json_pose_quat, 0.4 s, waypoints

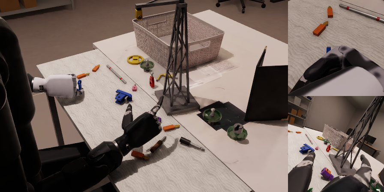R 406 -112 123, 55 83 11, 73 -53 43, 93, tips 6 68 173, 6 176 173, -12 101 122, -23 102 121, -37 101 123. L 293 226 13, 62 49 -62, 61 -79 0, 31, tips 29 106 163, 31 161 168, 30 111 106, 50 114 101, 65 118 97. Camera 47 -779 683, 39 72 -58, 88 -48 -1
{"right": {"position": [0.406, -0.112, 0.123], "rotation": [0.200, -0.504, -0.439, -0.716], "gripper": 0.093, "thumb": [0.006, 0.068, 0.173], "index": [0.006, 0.176, 0.173], "middle": [-0.012, 0.101, 0.122], "ring": [-0.023, 0.102, 0.121], "little": [-0.037, 0.101, 0.123]}, "left": {"position": [0.293, 0.226, 0.013], "rotation": [0.144, -0.850, -0.291, -0.414], "gripper": 0.031, "thumb": [0.029, 0.106, 0.163], "index": [0.031, 0.161, 0.168], "middle": [0.030, 0.111, 0.106], "ring": [0.050, 0.114, 0.101], "little": [0.065, 0.118, 0.097]}}

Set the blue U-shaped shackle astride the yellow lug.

{"left": {"position": [0.296, 0.225, 0.033], "rotation": [0.140, -0.851, -0.292, -0.414], "gripper": 0.019, "thumb": [0.029, 0.105, 0.163], "index": [0.031, 0.162, 0.168]}}
